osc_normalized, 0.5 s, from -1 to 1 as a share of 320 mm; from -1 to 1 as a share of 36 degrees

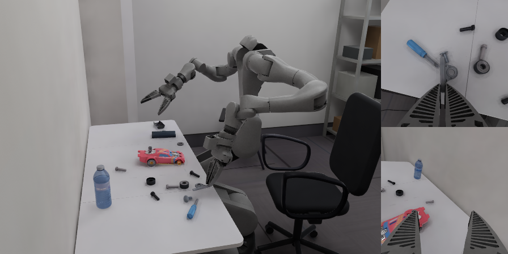R 515 -76 269, 70 53 -49, 71 -61 34, 119. L 262 433 69, 35 14 -93, 36 -93 0, 9. Camera 485 1786 829, -10 -93 -34, -99 10 0

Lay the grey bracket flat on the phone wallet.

[0.021, 0.131, -0.134, -0.378, -0.045, 0.419, -0.98, 0.000, 0.000, 0.000, 0.000, 0.000, 0.000, 1.00]
